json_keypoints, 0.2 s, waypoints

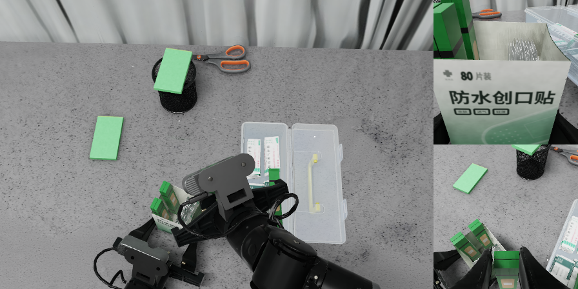R 249 35 214, 65 40 -64, 49 -87 -5, 19. L 241 111 32, 92 -33 -21, -34 -94 -1, 76. Camera 3 5 859, 45 4 -89, 4 -100 -2
{"right": {"points": [170.2, -12.4, 290.9, 238.9, 52.7, 214.5, 258.1, 18.3, 212.7]}, "left": {"points": [131.0, 151.5, 57.2, 224.7, 66.4, 31.6, 257.7, 156.3, 32.7]}}

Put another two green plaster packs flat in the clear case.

{"right": {"points": [173.2, -11.2, 290.2, 252.8, 40.2, 214.8, 265.7, 8.9, 214.6]}, "left": {"points": [131.0, 151.7, 57.5, 225.0, 67.3, 31.9, 257.4, 155.4, 32.9]}}
